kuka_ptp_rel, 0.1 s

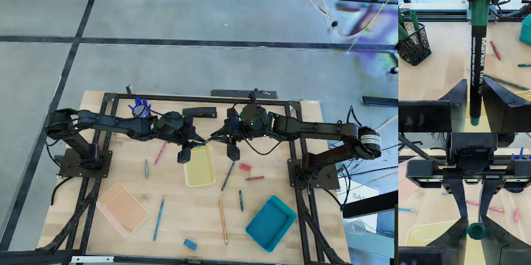R joints -11 75 54 -8 -11 -6, 57 -54 242, 0 87 -48, 100 0 0, 11. L joints 11 92 56 5 9 6, 57 -8 178, 0 -86 -51, -100 0 0, 13. Camera -298 -6 1039, 42 1 -91, 5 -100 1

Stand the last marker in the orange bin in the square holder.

R: GRIP(0.0)
L: PTP_REL {A1 -0.06, A2 -0.03, A3 -0.01, A4 -0.02, A5 -0.29, A6 -0.19}
L: GRIP(28.2)
